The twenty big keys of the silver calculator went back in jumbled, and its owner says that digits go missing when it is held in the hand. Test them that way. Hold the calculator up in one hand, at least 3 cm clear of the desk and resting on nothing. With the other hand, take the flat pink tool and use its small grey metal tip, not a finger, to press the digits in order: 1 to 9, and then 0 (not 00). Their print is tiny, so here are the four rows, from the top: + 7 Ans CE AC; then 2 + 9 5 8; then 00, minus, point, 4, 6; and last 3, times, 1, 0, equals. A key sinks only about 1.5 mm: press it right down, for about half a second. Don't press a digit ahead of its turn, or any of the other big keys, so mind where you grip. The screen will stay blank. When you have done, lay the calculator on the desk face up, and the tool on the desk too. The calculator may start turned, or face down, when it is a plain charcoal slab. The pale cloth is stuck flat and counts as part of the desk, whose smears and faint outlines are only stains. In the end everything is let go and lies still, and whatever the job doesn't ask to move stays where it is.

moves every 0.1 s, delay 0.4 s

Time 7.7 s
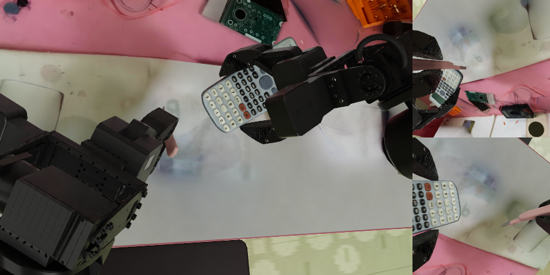C568 R559665306461591510452470583077e654607252 L534644287550575544523440576016e497625180

L523504503e491501510
L518502502e481501511
L508502499
L504500499
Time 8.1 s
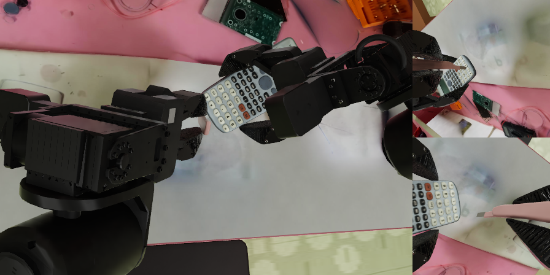C568 R558665306461591510452470583077e654607252 L545642291560573534502456590016e490629192

hold
hold
hold
L501505501
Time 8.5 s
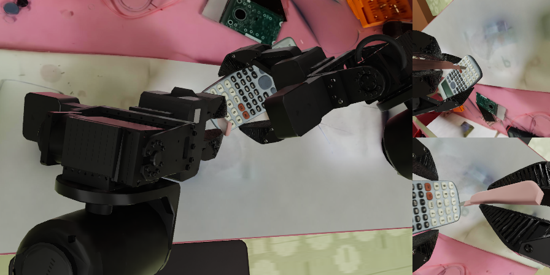C568 R558665306461591510452470583077e654607252 L550643291561572534502457590016e487630194

L503512501
L503512499e480497503
L502508499e474497507
L500503500
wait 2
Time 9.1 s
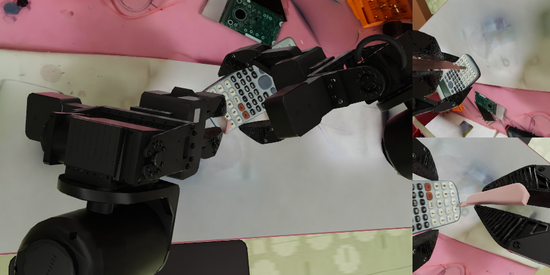C568 R558665306461591510452470583077e654607252 L551646292561572534500457590016e486629195

hold
L501501500
L501502501
L501504501e482497508
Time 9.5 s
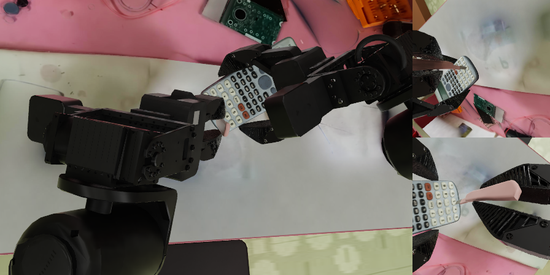C568 R558665306461591510452470583077e654607252 L551647292561572534501457590016e480629196

L501504502e478496510
L500503501
hold
hold
hold
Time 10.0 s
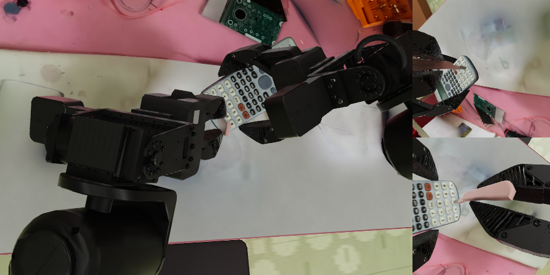C568 R558665306461591510452470583077e654607252 L551648293561572534501457590016e478628198

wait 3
L500501500
Le492498503
Le492498503
hold
hold
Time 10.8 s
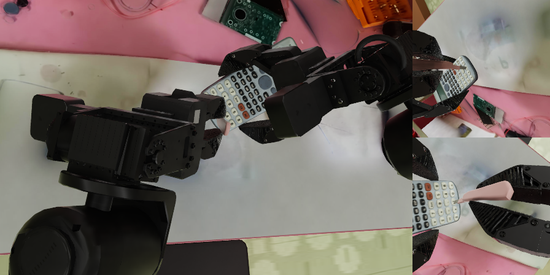C568 R558665306461591510452470583077e654607252 L551648293561572534501456590016e475628199

hold
hold
L500500500
L500501501
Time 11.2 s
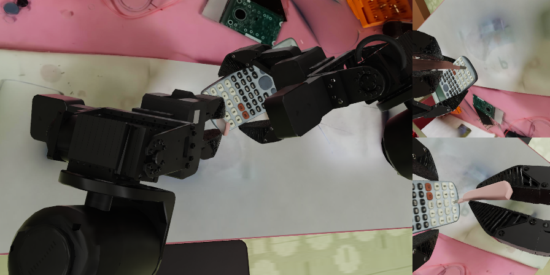C568 R558665306461591510452470583076e654607252 L551649293561572534502457590016e474628200

hold
Le494498503
Le494498503
hold
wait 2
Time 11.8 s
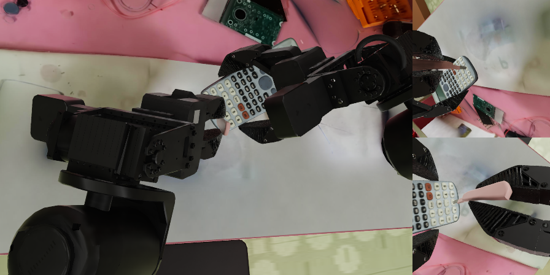C568 R558665306461591510452470583076e654607252 L552649293561572534501457590016e473628200

hold
L500501500
hold
Le495498502
Le495498502
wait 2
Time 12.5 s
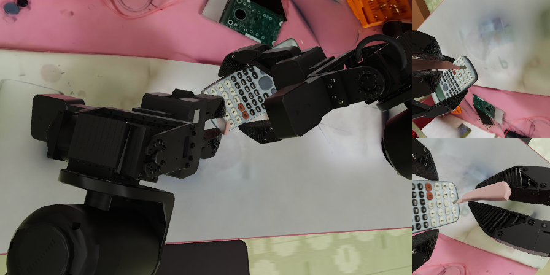C568 R558665306461591510452470583076e654607252 L551649293561572534501456590016e472627201

hold
L500501500
hold
hold
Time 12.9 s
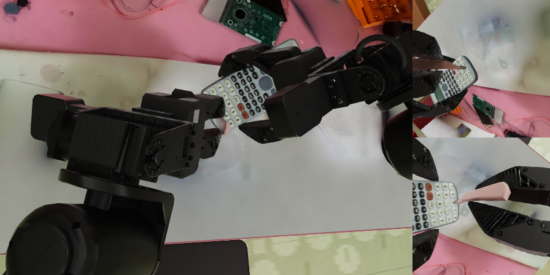C568 R558665306461591510452470583076e654607252 L551649293561572534501456590016e471627201

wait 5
L498494497
L496487493
L498483504
L500485516e496501524
L502486524e496500531
L503488523
L503496516
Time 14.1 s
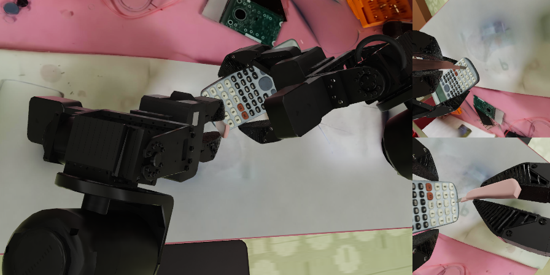C568 R558665306461591510452470582076e654607252 L551647292561573532502458591016e470627204

L504502509
L503503503e494497505
L503499502e493497505
L500497501
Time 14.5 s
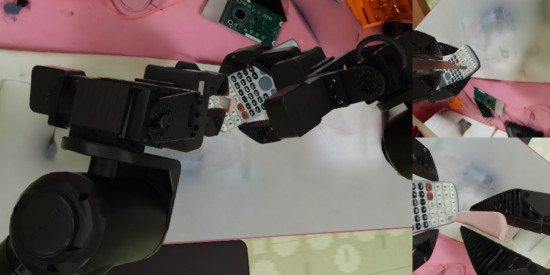C568 R558665306461591510452470582076e654607252 L551643300560572534501457590016e470627212

L500497501
L500497501
L501497501
L501497501
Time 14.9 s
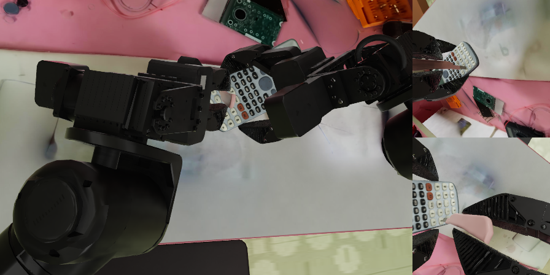C568 R558665306461591510452470583076e654607252 L552645301560572533502457590016e469627214

L500498501
hold
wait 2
L501501501
L501502502
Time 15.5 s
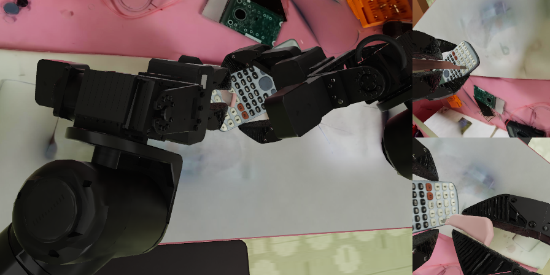C568 R558665306461591510452470583076e654607252 L552644301561572534501457590016e469626214

L501503502
L501504502e492497505
L501504501e492496505
L499504499
L499503499
L499503499
L499503499
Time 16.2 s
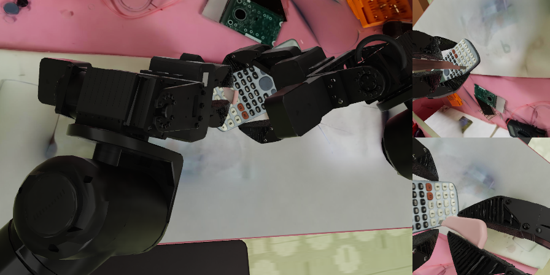C568 R558665306461591510452470583076e654607252 L553645302561571534501456590016e468626215

L499503499
L499503499
L499503499
L499503500
L499503500
L497496496
L495489493
L487496489
L479507487
L485514493e482491484
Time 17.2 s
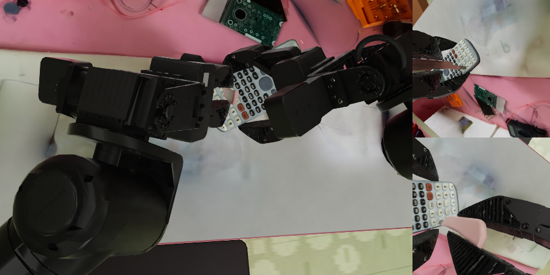C568 R558665306461591510452470583076e654607252 L553645301561572534501456590016e467626215

L496511501e492496497
L501506502
hold
hold
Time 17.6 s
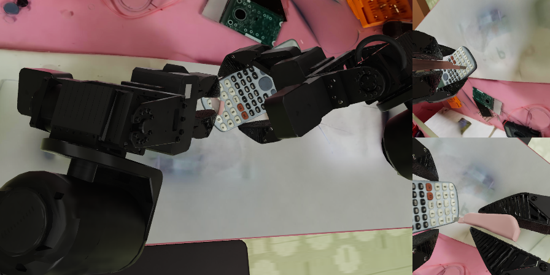C568 R558664305461591510452470582076e654607252 L547646298561572534501456590016e463624210

hold
hold
hold
L501500501
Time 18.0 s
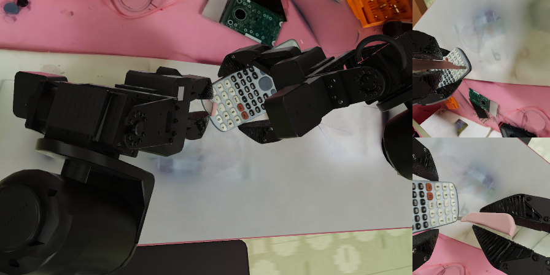C568 R558665306461591510452470582076e654607252 L547647298560572534501457590016e461623210

L502500502
L502502502
L501504502
L500503501
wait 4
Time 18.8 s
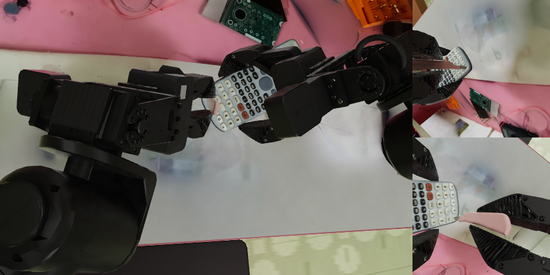C568 R558665306461591510452470583076e654607252 L548648299561572534502456590016e461623211

hold
L498494497
L496487494
L505490488
L513497485
L521502480
L523502481
L516505489
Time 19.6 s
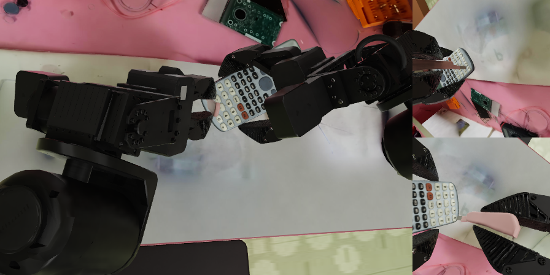C568 R558665306461591510452470583076e654607252 L547645297560572535501456590016e462623210

L509507497
L502505502
L502502500
hold
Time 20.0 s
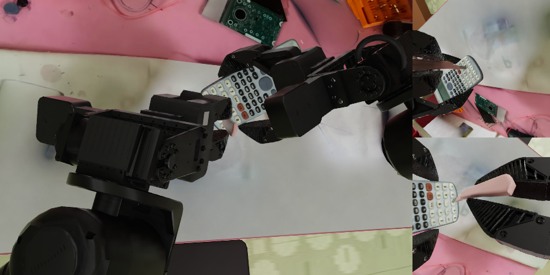C568 R558665306461591510452470583076e654607252 L554647291560572534501456590016e464624208

hold
hold
hold
hold
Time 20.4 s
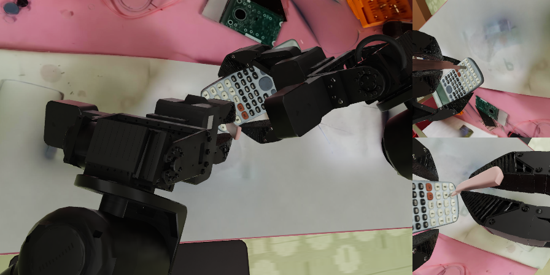C568 R558665306461591510452470583076e654607252 L555648291561572534501457590016e465625208

L501499501
L501499502
L501501502
L501504502
L501503501
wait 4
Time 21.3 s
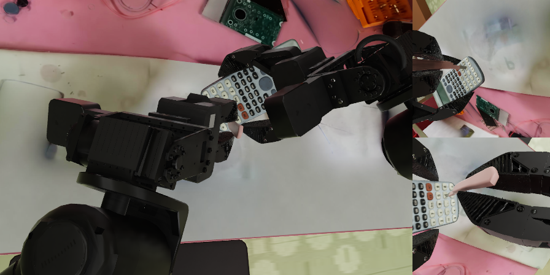C568 R558665306461591510452470583076e654607252 L556649292561572534501456590016e465625208

hold
L498494497
L495487494
L501487498
L507492504
L509501506
L506508506
L503509504
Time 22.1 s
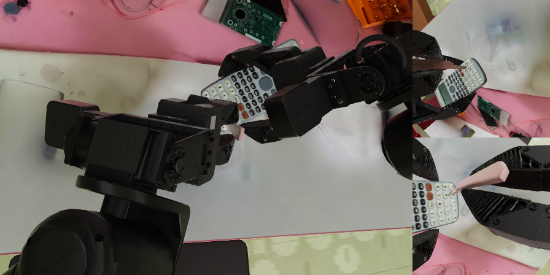C568 R558665306461591510452470583076e654607252 L555646291560572534501457590016e466625209

L502504502
L501501501
hold
hold
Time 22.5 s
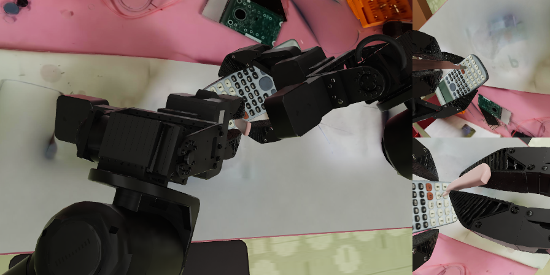C568 R558665306461591510452470583076e654607252 L558647293560572534501457590016e467626211

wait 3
L498494497
L496487493
L496493487
R502501501 L498504484
R502501501 L500513490
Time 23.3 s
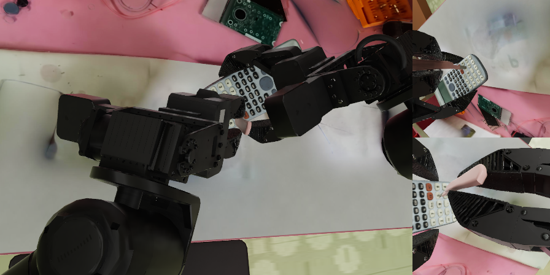C568 R558665305461591510452470582076e654607252 L558647293561572534501457590016e467626210

R502501501 L502513499
R502501501 L501510502
R502501501 L501505502
L500503501
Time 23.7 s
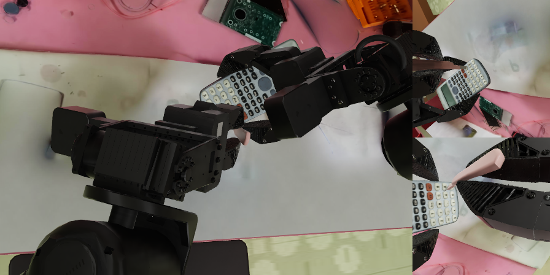C568 R558664305460591510452470582076e654608252 L557647289561572534501456590016e466625208

L499502500
hold
hold
hold
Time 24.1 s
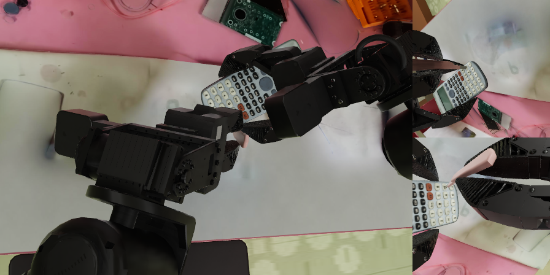C568 R558665306461591510452470583076e654607252 L558649289561572534502456590016e466625207

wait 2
L497494497
L495487493
L496483505
L498484519
L498484529
L499485530
L501495521
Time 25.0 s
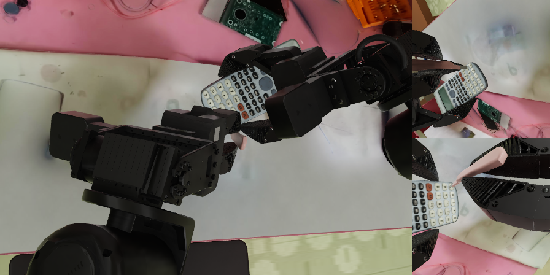C568 R558664306461591510452470582076e654607252 L556647288560573533502458591016e466625209

L503504513
L504506505e496498505
L503502503e495497506
L502500501
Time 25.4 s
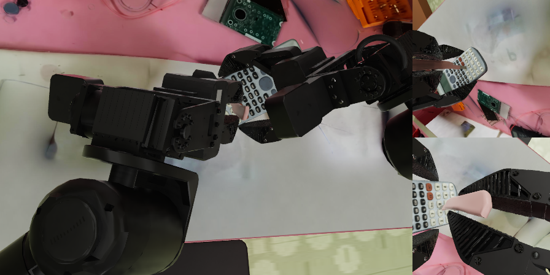C568 R558664306461591510452470582076e654607252 L555643299560572534501457590016e467626216

L501499501
hold
hold
hold
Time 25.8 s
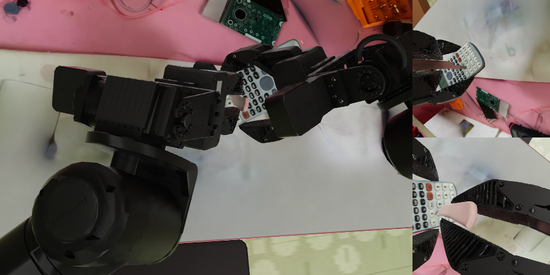C568 R559665306461591511452470583076e654607252 L556645300561572534501457590016e467625218

hold
L498492497
L496485494
L498488496
R503502502 L500494500
R502502502 L502502502e495497504
R502501501 L503505504e495497504
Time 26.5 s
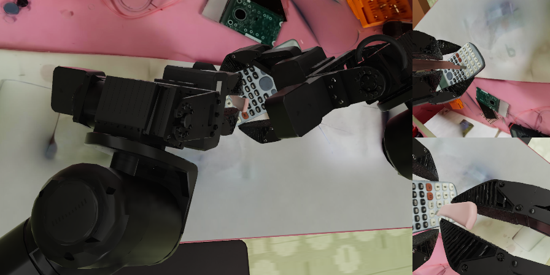C568 R558664305460591510452470582076e654607252 L555643298560573533501457591016e466625218

L502504502
hold
L501498500
L501498500
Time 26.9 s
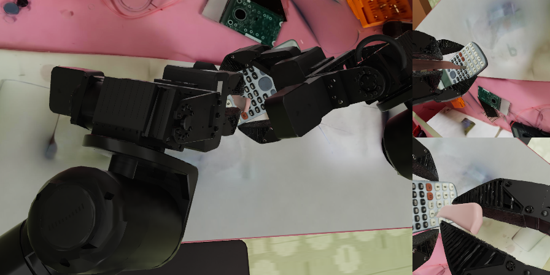C568 R558664305460591510452470582076e654607252 L556644299560572534501457590016e465625219

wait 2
L501499501
L502500502
L502502502
L503503502
L502503501
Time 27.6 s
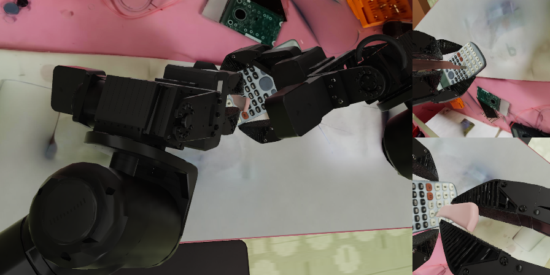C568 R558664306461591510452470583076e654607252 L556644300561572534501457590016e465624219

L501502500
hold
hold
hold
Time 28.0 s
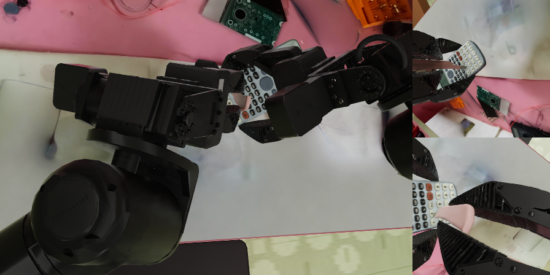C568 R558665306461591511452470583076e654607252 L556644300561572534502456590016e465624220

hold
hold
L501502500
hold
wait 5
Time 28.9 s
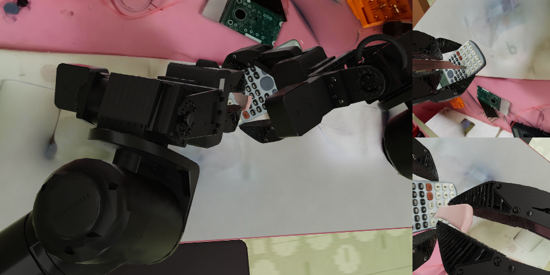C568 R559665306461591511452470583075e654607252 L557644300561572534501456590016e465624220

L498494496
L496487493
L500493485
R503502502 L505502480
R503502502 L508510474
R503502502 L509510475
R502502502 L506510486
R501501501 L504509497
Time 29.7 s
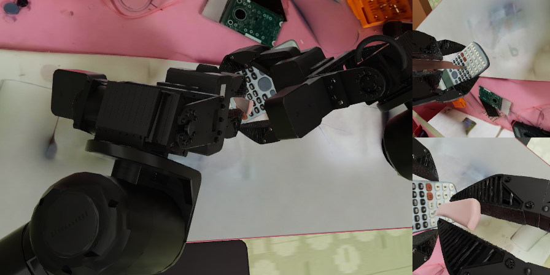C568 R557664305460591510452470582075e654608252 L557643296560572534501456590016e465624218

L501506502
hold
hold
hold
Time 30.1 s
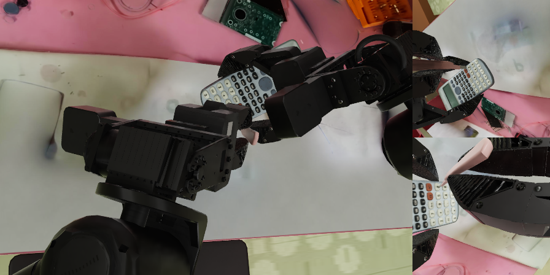C568 R558665305461591510452470582075e654607252 L559646290561572534501457590016e465625213

L501499501
L501499502
L501502503
L501503504
L500502503
L500500502
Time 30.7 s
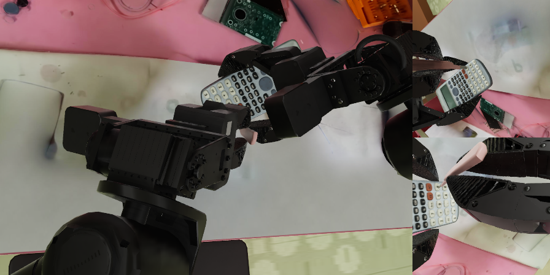C568 R558665306461591510452470583075e654607252 L560647290561572534501457590016e465625213

hold
hold
hold
hold
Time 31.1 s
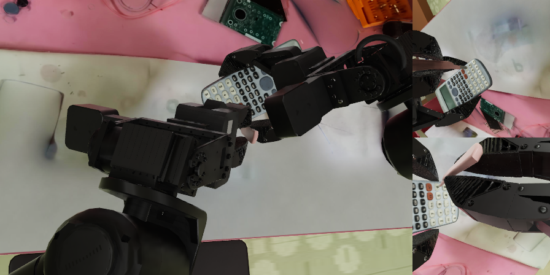C568 R558665306461591511452470583075e654607252 L560648291561572534502457590016e465625213

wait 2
L497494497
L495487494
L490487505
R502500501 L485491518
L488500520
L496508512
L502509503
L502505501
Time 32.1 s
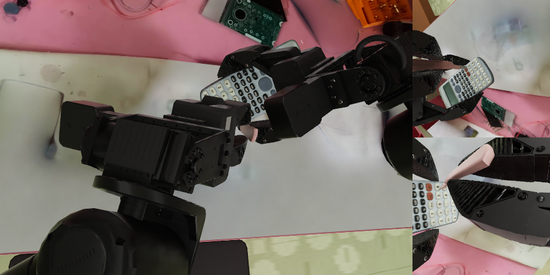C568 R558665305460591510452470582075e654607252 L557644293561572533502457590016e464624214

L501502500
L500502499
hold
hold
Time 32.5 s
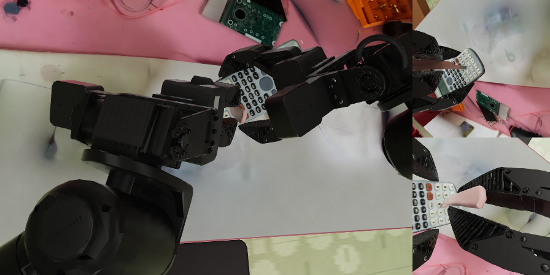C568 R558665306461591510452470583075e654607252 L556646296560572534501456590016e464624216

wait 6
L498494495
L496487492
L493496484
R502502502 L490509477
R502502502 L494516484
R502502501 L500514497
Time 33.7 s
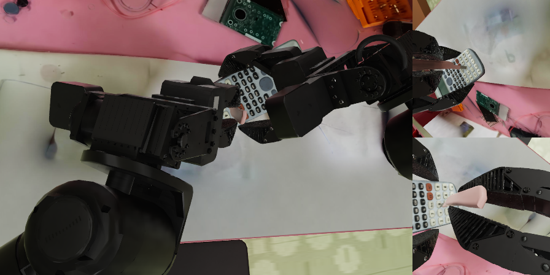C568 R558664305460591510452470582075e654607252 L555645295560572534501457590016e463624214

L503508504
L503504502
L502500500
hold
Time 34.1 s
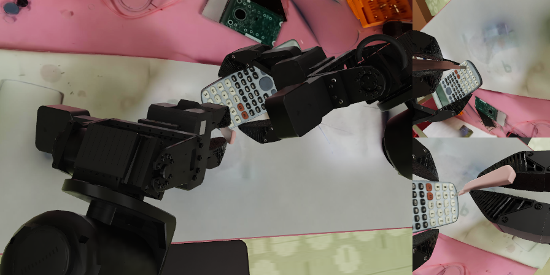C568 R558664306460591510452470582075e654607252 L553649291560572534501456590016e460622209

hold
hold
hold
hold
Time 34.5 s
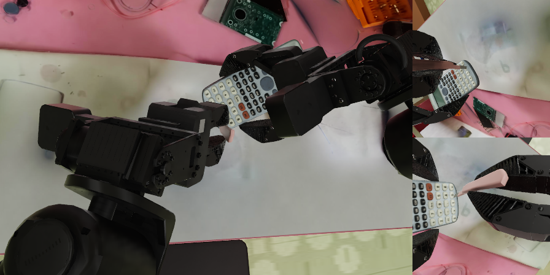C568 R559665306461591511452470583075e654607252 L553650291560572534501457590016e459622209

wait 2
L498495498
L495491496
L488489494504503502490
L483490491507505504490
R501503499498501501490 L478501492514511509490
R500506498495501503490 L477509492520517512490
R501508498492502505490 L474516491520518514490
R502510498491503507490 L474518492520517515490e465461490
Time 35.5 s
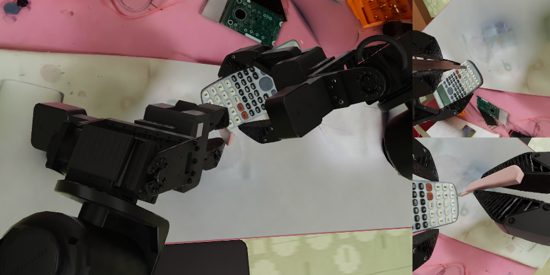C568 R558664305460591510452470582075e654608252 L550646289561572535506452588016e454618207

R502511497491503507490 L475519493521518515490e471462493
R504512496490502507490 L476519492521518514490
R503512497489502507490 L475519492521518514490
R504513498489503507490 L477519491520518514490
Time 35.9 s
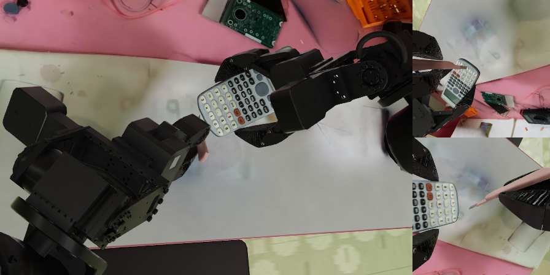C568 R557667303453588502455474586075e655608251 L542649286558569542536431563016e439604204

R502512497489503508490 L477520491520518515490
R502513496489503507490 L478519490520518514490
R502514497490502506490 L478519490520518514490
R501514497491502506490 L478520490520518514490
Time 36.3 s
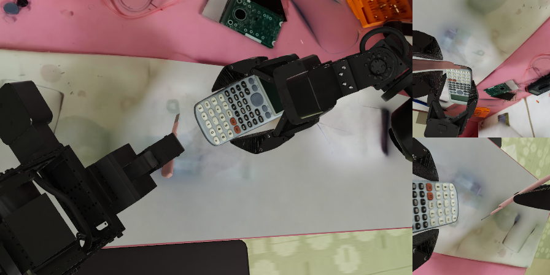C568 R557671301443582490459483590075e655609248 L534655284558565549561425526016e429590203

R502513498493502504490 L478519490520518514490
R502512498495501503490 L478519491520518514490
R501510499 L478519490520518513490
R502511501 L478519491520518513490
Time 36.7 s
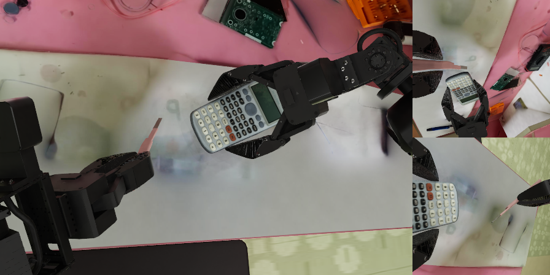C568 R556676298435573480463492592075e653611247 L526661282560559554576437484016e425580204

R501510501 L478521491520518514490
R502509501 L478520492520517514490
R502506501 L479522492520517513490
R501505501 L480523492519516512490
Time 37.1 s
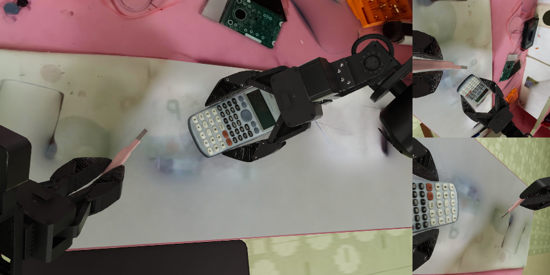C568 R556680298432570478464494593075e652613246 L518667279565553555576463446016e424577204

R501504500 L486524495511509507490
R501502500 L493522498503503503490e510521486
R501502501 L499515501e509518488
R501502501 L498511502
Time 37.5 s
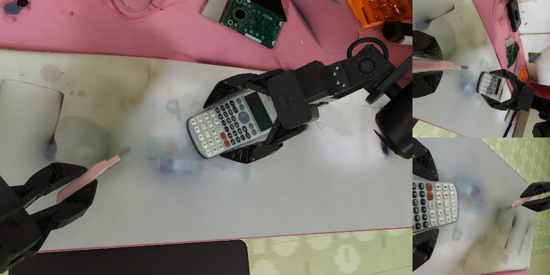C568 R557683298432570478464495593075e651613246 L510675276570549553562497422016e425579202

R501501500 L499506501
R502501500 L499501502
hold
hold
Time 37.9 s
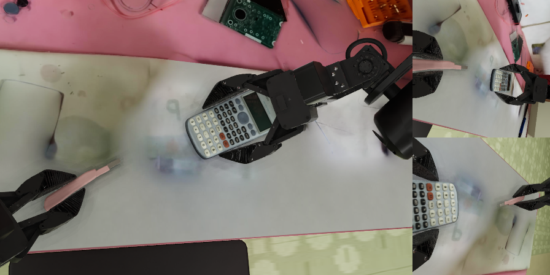C568 R556683298432570478464495593075e651613246 L509682275570549552560500420016e428585198

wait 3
R500500500500500500516 L500500500501500500516
R500500500500500500516 L500500500501500500516
R500500500500500500513 L500500500500500499513
R500499500500500500506 L500499500500500500506
